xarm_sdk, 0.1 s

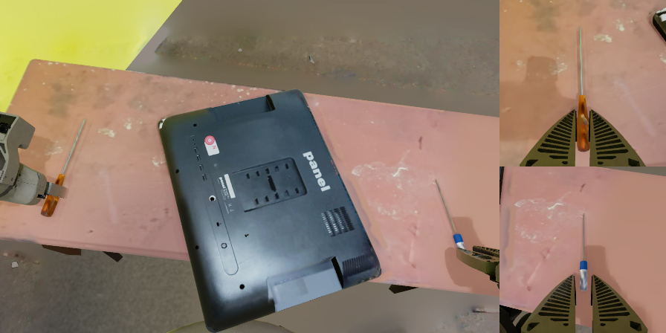R 421 -493 31, 42 2 -91, 4 -100 0, 29. L 590 326 21, 23 -6 -97, -25 -97 0, 22. Camera 303 0 713, 43 -9 -90, -7 -100 7
right.set_servo_cartesian([421.2, -492.8, 31.3, -179.8, -24.8, 1.9])
right.set_gripper_position(203)
left.set_servo_cartesian([590.0, 326.1, 21.3, 180.0, -14.0, -14.4])
left.set_gripper_position(154)

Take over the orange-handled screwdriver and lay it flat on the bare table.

right.set_servo_cartesian([421.1, -494.8, 24.3, -179.8, -24.8, 1.8])
right.set_gripper_position(212)
left.set_servo_cartesian([590.1, 326.3, 21.3, 180.1, -14.0, -14.5])
left.set_gripper_position(0)
